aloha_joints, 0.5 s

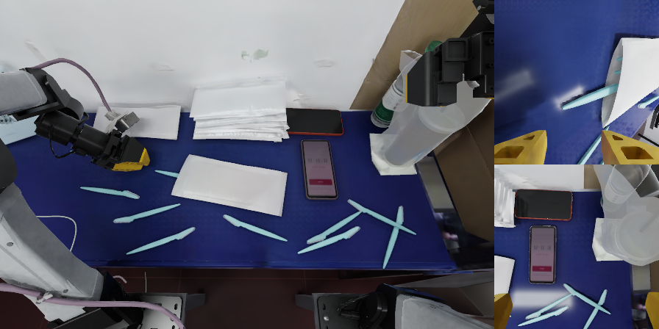R joints -12 78 98 -83 -6 -11, 283 -271 300, 47 1 -88, 2 -100 0, 94. L joints 23 121 82 -76 37 38, 310 256 42, -9 -68 -73, -8 -72 68, 36. Camera 52 -1 541, 45 1 -89, 0 -100 -1
[0.406, 2.115, 1.427, -1.328, 0.638, 0.669, 0.38, -0.202, 1.358, 1.708, -1.444, -0.098, -0.190, 1.00]

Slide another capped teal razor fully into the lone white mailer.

[0.398, 2.134, 1.429, -1.316, 0.659, 0.661, 0.38, -0.202, 1.358, 1.708, -1.444, -0.098, -0.190, 1.00]
